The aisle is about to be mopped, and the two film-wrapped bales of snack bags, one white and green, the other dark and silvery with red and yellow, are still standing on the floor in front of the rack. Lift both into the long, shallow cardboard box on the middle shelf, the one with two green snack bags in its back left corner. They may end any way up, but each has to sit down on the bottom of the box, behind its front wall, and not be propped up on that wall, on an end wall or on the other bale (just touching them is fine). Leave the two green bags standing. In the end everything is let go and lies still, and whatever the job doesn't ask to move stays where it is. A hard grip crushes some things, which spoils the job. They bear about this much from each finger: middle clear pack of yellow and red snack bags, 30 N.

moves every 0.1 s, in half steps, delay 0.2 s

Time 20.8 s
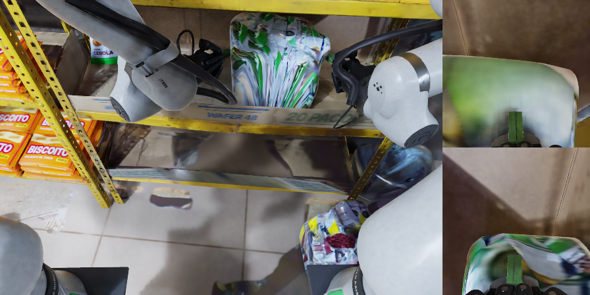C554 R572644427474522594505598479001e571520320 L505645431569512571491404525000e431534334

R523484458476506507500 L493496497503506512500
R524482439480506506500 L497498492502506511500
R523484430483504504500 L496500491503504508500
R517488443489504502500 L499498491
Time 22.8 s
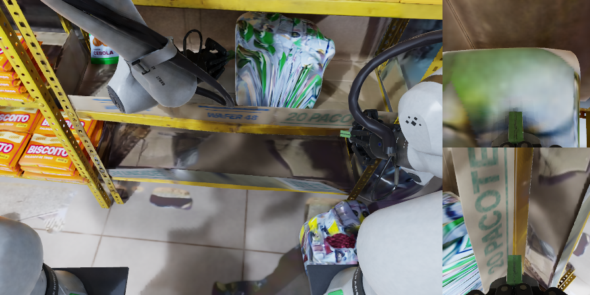C554 R575658373472568568503571430001e575510289 L508644428573517566507402518000e431532332

R523516480491502497500 L562504495502506499500
R523518480491500497500 L572502496502508499500
R523518480491500497500 L579504493500508500500
R524518482491502497500 L579502496500506500500
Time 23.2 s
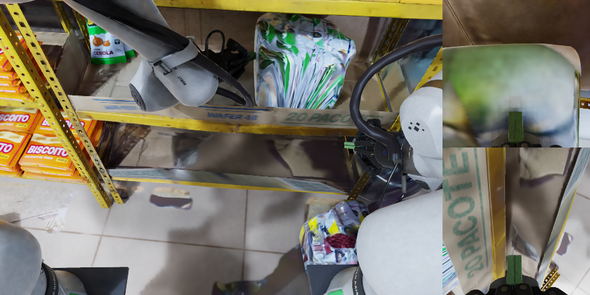C554 R578663367473574562506566425001e576510290 L522644428577516562507402518000e435536335

R519514485493502497500 L555502497e509520513
R517512489493500497500 L555502497500504500500e510522515
R518516483493500497500 L563502497500506500500
R517514486494502499500 L558502497
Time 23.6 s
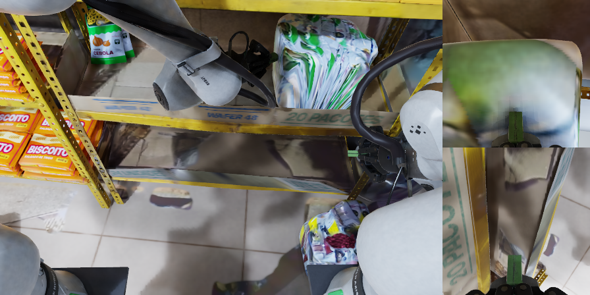C554 R580666363473578556509560421001e576510294 L538644426580515558506402517000e440541337

R516512487494502499500 L563504494499504498500
R516510487 L562500500501504497500
R513508491 L548500500
R516510495496502498500 L524502486499502503500
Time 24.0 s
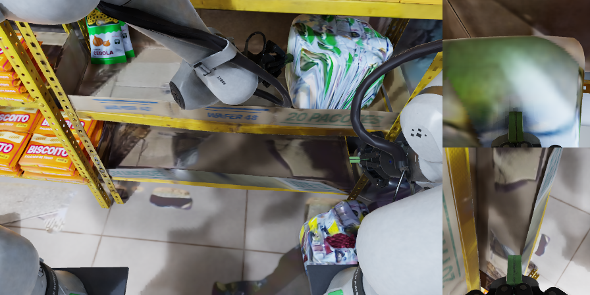C554 R582669360474581553510556418001e576511296 L549644426582514556505402517000e443545339

R518512495493502497500 L500498478498502504500
R519514497493502497500 L481490464497502507500
R514510500 L467488457497502509500
R513506501497502499500 L464482442498504508500
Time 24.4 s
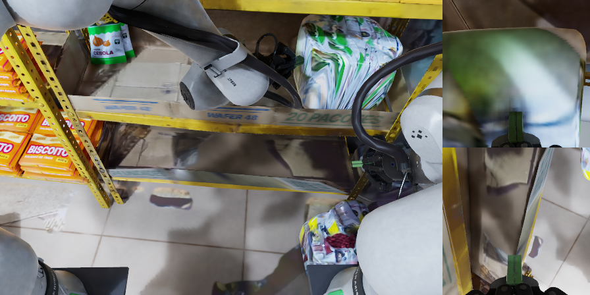C554 R584672358475583550511554416001e576512299 L554644423583515553507402518000e445545338

R513504501 L476478434497506507500e472452468
R513504501 L483482427497508507500
R513504498499502498500 L480486429499508506500
R512502499 L484488443499506503500
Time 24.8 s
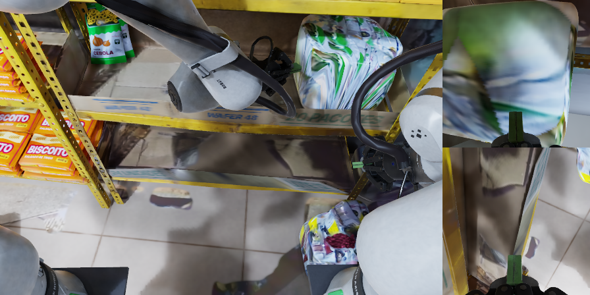C554 R584673359474584548512552415001e576512302 L549642413584520551512403519000e442537333

R513502501 L485494441498506504500
R513504501 L480496441497504507500
R512504499497502499500 L478496438497504507500
R510502501 L485494459
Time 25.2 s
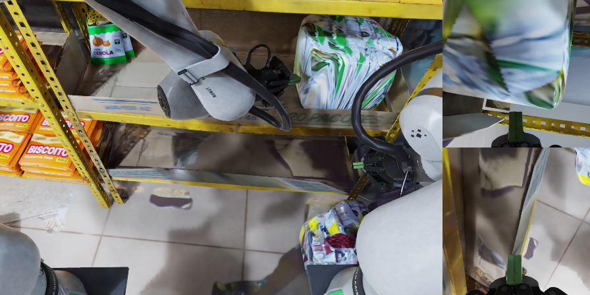C554 R585674359475584547512551415001e576513303 L546640399586525546517404520000e439530327

R510500501 L487500470498502501500
R509502499 L487502473498502501500
R509502499 L486500468499504503500
R507502500 L488494474
